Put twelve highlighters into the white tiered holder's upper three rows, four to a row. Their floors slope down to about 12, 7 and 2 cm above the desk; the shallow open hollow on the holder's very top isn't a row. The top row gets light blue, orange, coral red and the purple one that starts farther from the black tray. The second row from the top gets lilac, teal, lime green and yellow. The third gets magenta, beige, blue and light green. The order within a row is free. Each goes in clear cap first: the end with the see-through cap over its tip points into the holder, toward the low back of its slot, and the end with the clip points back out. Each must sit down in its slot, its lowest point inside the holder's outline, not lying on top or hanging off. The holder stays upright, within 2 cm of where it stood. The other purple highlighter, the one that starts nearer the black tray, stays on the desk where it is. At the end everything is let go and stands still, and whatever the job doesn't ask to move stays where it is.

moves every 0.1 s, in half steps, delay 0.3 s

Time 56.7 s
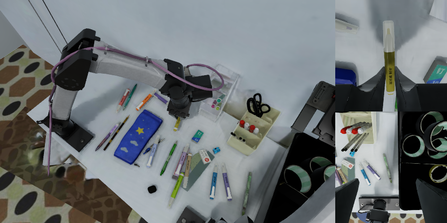C560 R581604294528587540583499444087 L511673341515595526593495463013

L492506499497506502490
L492502499
L492502499
L490502497
L492502499
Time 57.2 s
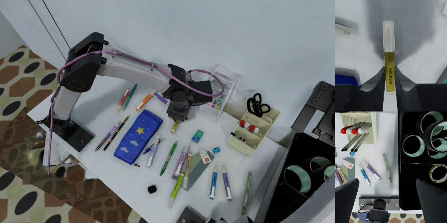C560 R581604294528587540583499444087 L510678341511596525592500460013

L490502500
L492500499
L494498502
L497496502
L497496502
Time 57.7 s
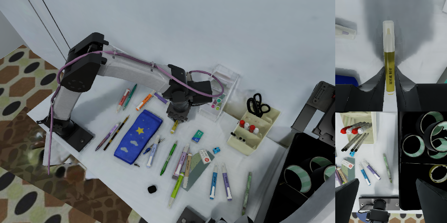C560 R581604294528587540583499444087 L509678341511597524591501458013

L497496502
L497496502
L498496501
hold
hold
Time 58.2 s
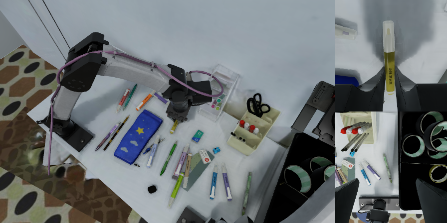C560 R581604294528587540583499444087 L509679341510597523591500458013

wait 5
L501496502502498499518
L501496502502498499518
L501496502502498499515
hold
hold
